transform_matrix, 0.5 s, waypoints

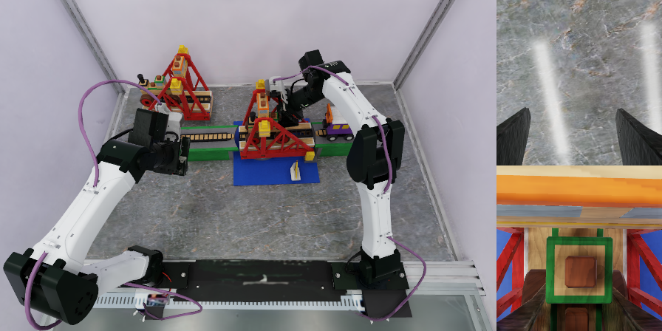R 447 -63 143, -3 76 -64, 100 4 0, 31. L 269 234 181, 56 -10 -82, -18 -98 0, 55. Camera -110 4 850, 49 3 -87, 1 -100 -3
right matrix: -0.025 0.999 -0.029 0.447 0.644 0.038 0.764 -0.063 0.764 0.001 -0.645 0.143; gripper: 0.031
left matrix: 0.807 -0.183 0.561 0.269 -0.153 -0.983 -0.102 0.234 0.570 -0.004 -0.822 0.181; gripper: 0.055

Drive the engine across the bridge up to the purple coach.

right matrix: -0.022 0.999 -0.024 0.447 0.644 0.033 0.764 -0.085 0.764 0.002 -0.645 0.142; gripper: 0.018
left matrix: 0.808 -0.183 0.561 0.269 -0.153 -0.983 -0.102 0.234 0.570 -0.004 -0.822 0.181; gripper: 0.056
